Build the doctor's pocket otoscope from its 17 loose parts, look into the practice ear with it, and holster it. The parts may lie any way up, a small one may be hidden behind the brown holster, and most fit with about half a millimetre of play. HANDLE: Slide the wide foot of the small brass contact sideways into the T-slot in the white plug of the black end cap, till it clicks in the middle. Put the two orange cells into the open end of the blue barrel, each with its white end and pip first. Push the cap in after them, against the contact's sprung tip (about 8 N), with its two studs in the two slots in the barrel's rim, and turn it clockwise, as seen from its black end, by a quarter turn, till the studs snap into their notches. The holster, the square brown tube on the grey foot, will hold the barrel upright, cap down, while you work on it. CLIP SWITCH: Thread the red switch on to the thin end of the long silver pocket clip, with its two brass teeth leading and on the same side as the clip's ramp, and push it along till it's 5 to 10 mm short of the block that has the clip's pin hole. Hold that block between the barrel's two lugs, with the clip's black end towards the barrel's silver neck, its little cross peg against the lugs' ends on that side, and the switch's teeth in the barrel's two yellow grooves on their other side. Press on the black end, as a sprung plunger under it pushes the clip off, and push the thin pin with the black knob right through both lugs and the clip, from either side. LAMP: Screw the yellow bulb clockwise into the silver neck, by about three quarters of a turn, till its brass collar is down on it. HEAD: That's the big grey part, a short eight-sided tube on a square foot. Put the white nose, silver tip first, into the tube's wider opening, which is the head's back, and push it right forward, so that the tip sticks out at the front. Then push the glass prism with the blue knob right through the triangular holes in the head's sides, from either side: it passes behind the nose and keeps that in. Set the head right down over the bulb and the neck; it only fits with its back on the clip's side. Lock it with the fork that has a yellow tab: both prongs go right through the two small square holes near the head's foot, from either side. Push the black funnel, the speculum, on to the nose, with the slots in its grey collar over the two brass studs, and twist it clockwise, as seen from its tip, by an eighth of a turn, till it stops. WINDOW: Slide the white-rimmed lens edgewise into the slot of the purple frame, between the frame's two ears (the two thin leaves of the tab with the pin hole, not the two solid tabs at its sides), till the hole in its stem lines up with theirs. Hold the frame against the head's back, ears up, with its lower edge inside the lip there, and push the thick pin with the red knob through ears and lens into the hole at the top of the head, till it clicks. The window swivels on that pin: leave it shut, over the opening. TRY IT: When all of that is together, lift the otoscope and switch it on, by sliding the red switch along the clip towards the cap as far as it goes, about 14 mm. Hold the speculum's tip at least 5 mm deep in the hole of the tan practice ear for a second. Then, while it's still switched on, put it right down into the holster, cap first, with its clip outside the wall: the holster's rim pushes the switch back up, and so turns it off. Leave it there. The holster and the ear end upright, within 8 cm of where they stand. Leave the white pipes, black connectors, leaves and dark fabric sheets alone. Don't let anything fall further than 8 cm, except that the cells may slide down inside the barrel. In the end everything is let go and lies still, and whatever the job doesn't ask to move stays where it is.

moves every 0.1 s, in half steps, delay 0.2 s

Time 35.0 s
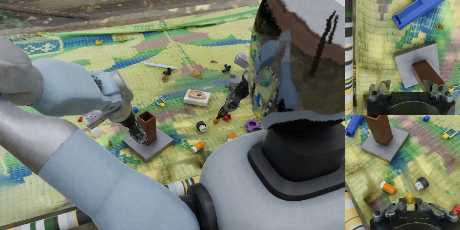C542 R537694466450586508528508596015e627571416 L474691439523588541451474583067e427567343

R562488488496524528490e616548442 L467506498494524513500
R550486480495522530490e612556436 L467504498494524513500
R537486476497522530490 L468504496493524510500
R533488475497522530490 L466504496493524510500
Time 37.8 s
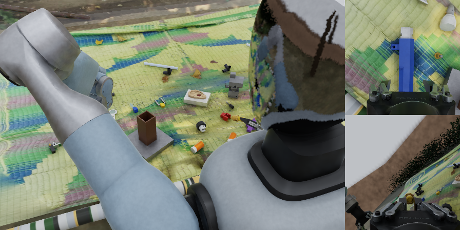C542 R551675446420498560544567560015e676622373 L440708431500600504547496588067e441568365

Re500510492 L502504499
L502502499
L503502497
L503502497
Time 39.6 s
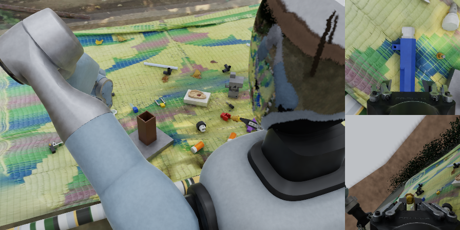C542 R551675446420498560543567560015e676623372 L440710430501600503547497588060e442569366

L501518502
L499516502e512504514
L499516504e514506517
L498518499
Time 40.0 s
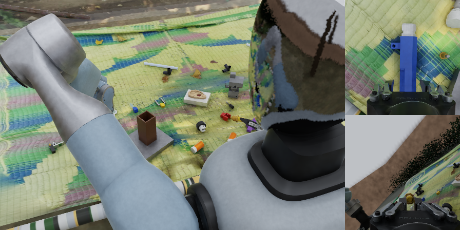C542 R551675446420498560543567560015e676623372 L440715430501600503547497588054e442572369

L498510499
L499510502
L497514503
L498516501
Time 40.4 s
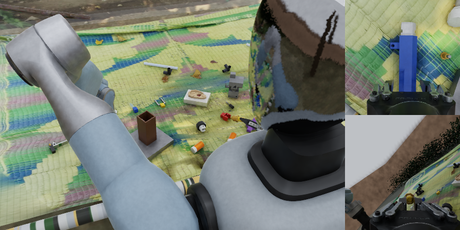C542 R551675446420498560543567560015e676623372 L440718430501600503547497588054e443573371

L498514501
L499508502
L499504502
hold
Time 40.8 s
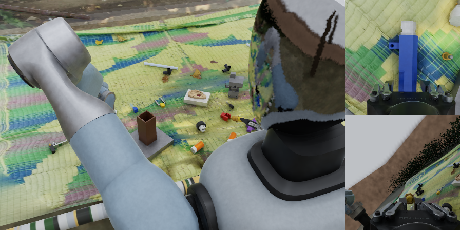C542 R551675446420498560543567560015e676623372 L440720430501600503547497588054e443574372

hold
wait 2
L499500502500500500460
L499500502500500500460
L500500500500500500460
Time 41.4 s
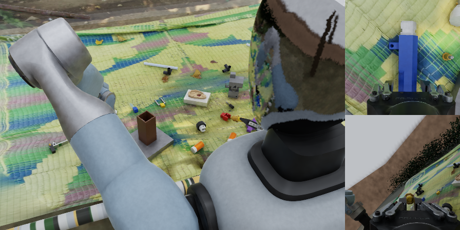C542 R551675446420498560543567560015e676623372 L440721431501600503547497588049e443575372

L501500498498500499465
L501500498498500499465
L500500500500500500465
hold
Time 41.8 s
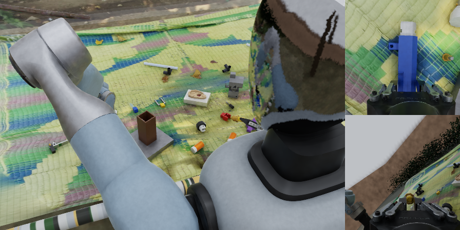C542 R551675446420498560543567560015e676623372 L440721431501600503547497588036e443575372

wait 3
R494496500515500492490 L504474501500496494490
R489492501529498482490 L505446504499492489490
R489490503532500478490 L502436515502488486490
R488488505532500478490 L502442520502486486490
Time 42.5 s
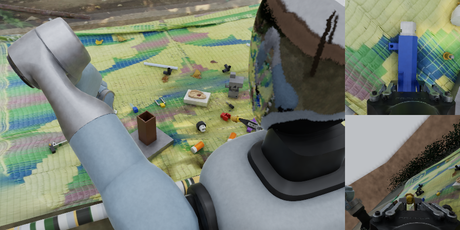C542 R550675445420497560546561565015e676623371 L441718430503600502545497589036e442574371

R485488502531498480490 L501454517500484485490
R487486502531498480490e501518484 L504460520501482484490
R489488503531500480490e502522480 L502468520501482482490e465518477
R489490503531500480490 L501472517501482482490e461522476
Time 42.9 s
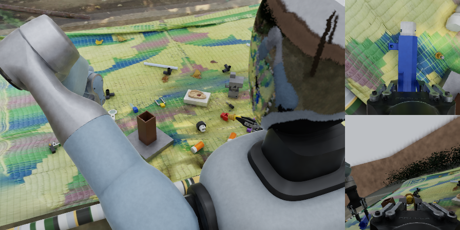C542 R547674445418497558553535577015e676625371 L442708432514599502534493594036e439572366

R487490502531500480490 L503478518500482481490
R486486504531500480490 L505478518499482483490
R486486504531500480490 L503478518499482483490
R486486504534500479490e498528479 L502478515499482483490e472526483
